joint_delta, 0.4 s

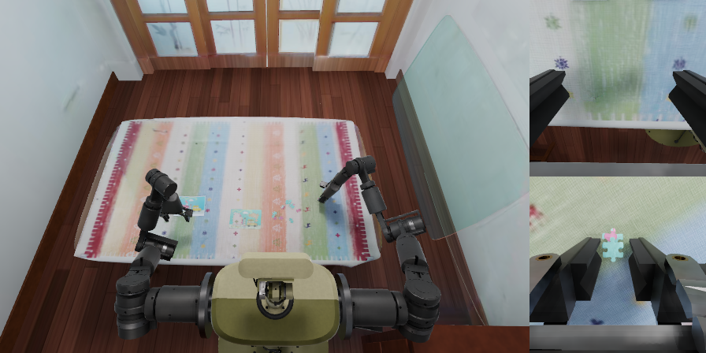R joints -38 76 61 -64 39 97 -37, 552 -240 32, 12 18 -98, 84 -54 1, 24. L joints -125 -78 111 -111 -35 140 -38, 392 428 113, -7 0 -100, 1 -100 -1, 78. Camera -114 6 1331, 52 3 -86, 2 -100 -2

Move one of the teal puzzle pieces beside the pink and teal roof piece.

R499500500502499498499503 L505502499496500501500500
